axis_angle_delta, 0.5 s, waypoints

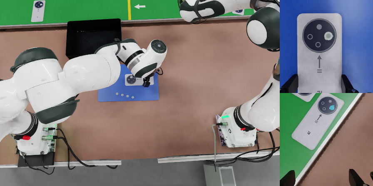R 606 -332 127, 21 -26 -94, -79 -61 0, 90. L 256 -50 9, 0 15 -99, 100 0 0, 74. Camera -158 -8 1029, 31 -1 -95, -4 -100 0

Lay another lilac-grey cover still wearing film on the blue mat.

right position: 5.9 -2.4 -1.7; rotation: -0.03 0.00 -1.00 20.0
left position: -0.1 0.0 6.5; rotation: -0.30 0.47 0.83 0.3; gripper: 6.0
